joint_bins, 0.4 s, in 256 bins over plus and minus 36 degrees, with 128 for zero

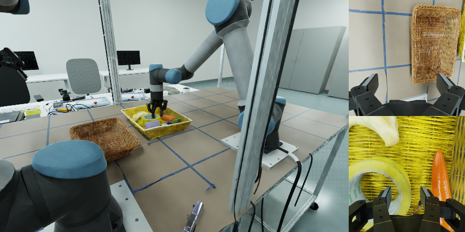R joints -164 -65 109 -134 -90 15, 503 -88 58, 0 0 -100, 1 -100 0, 44. L joints -168 -96 103 -93 -111 12, 406 501 327, 0 -36 -93, 1 -93 36, 85. Camera -343 355 440, 77 -52 -38, -56 -83 0

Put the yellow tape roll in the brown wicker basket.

128 129 128 127 128 128 131 128 128 128 128 128 128 255
